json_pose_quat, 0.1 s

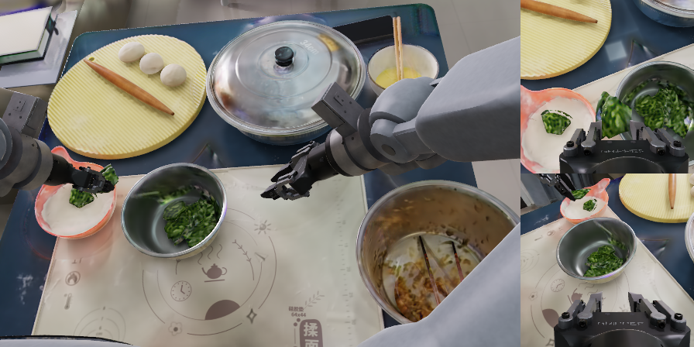R 420 -111 182, 18 66 -73, 90 -41 -15, 34. L 447 195 169, 38 -12 -92, -33 -94 -2, 39. Camera -7 -197 856, 55 13 -82, 4 -99 -13
{"right": {"position": [0.420, -0.111, 0.182], "rotation": [0.255, -0.797, -0.478, -0.266], "gripper": 0.034}, "left": {"position": [0.447, 0.195, 0.169], "rotation": [0.026, 0.964, -0.167, 0.204], "gripper": 0.039}}

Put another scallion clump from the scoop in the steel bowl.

{"right": {"gripper": 0.035}, "left": {"position": [0.441, 0.174, 0.181], "rotation": [0.021, 0.973, -0.097, 0.208], "gripper": 0.036}}
